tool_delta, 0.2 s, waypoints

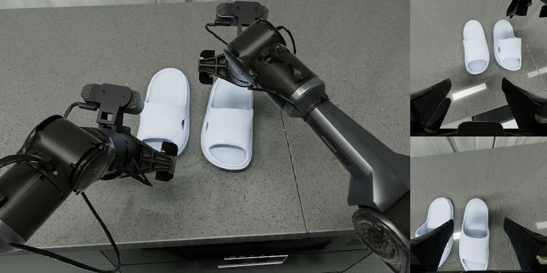R 66 522 455, 0 83 55, 100 3 -5, 99. L -108 516 286, 14 85 51, 98 -3 -22, 99. Camera 636, 0 85 52, 100 0 0

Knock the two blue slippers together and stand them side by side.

R500500500500500500501 L499501502500499501501
